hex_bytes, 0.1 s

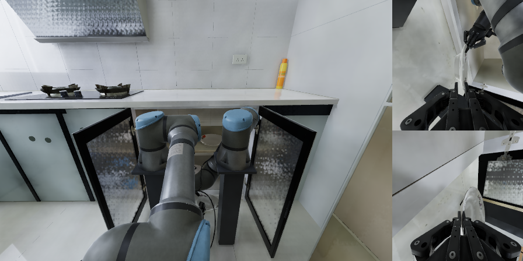R 3 827 776, 64 53 -56, 52 -83 -20, 5. L 35 748 582, 33 60 73, 26 -80 54, 20. Camera 146, 0 38 93, 100 1 0

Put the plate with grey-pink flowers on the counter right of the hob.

800800800800800800FFF8487D78BA80A7C9803C50
